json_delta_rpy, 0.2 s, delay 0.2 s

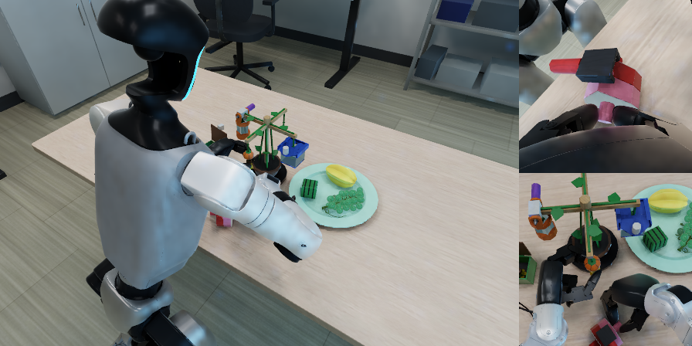R 164 0 30, -67 33 -66, 63 72 -29, 13, tips -32 76 131, -33 95 124, -59 42 53. L 263 47 105, 38 -91 -16, 92 38 0, 13, tips 24 74 117, 24 95 119, 54 44 49. Camera -220 -413 694, 55 48 -68, 66 -75 0

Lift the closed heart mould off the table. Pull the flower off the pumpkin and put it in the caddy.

{"right": {"position": {"x": 2.8, "y": -4.2, "z": 3.5}, "rotation": {"roll": 0.5, "pitch": -0.6, "yaw": -0.8}, "grip": 0.00}, "left": {"position": {"x": -2.7, "y": 14.7, "z": 6.3}, "rotation": {"roll": 1.5, "pitch": 1.0, "yaw": 1.7}, "grip": 0.00}}
